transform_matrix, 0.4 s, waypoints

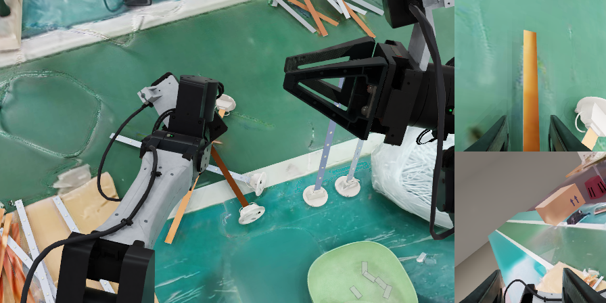R 296 -152 453, 46 88 11, 77 -34 -54, 44. L 589 -107 13, 70 -19 -69, 15 -91 40, 30. Camera 2 4 848, 51 -15 -84, -32 -95 -3
right matrix: 0.440 0.770 0.462 0.296 -0.336 -0.336 0.880 -0.152 0.832 -0.543 0.111 0.453; gripper: 0.044
left matrix: 0.697 0.146 0.702 0.589 0.379 -0.906 -0.188 -0.107 0.609 0.397 -0.687 0.013; gripper: 0.030

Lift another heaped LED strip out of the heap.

right matrix: 0.441 0.769 0.462 0.296 -0.336 -0.336 0.880 -0.152 0.832 -0.544 0.111 0.453
left matrix: 0.696 0.145 0.703 0.590 0.380 -0.906 -0.188 -0.107 0.610 0.398 -0.685 0.013; gripper: 0.000
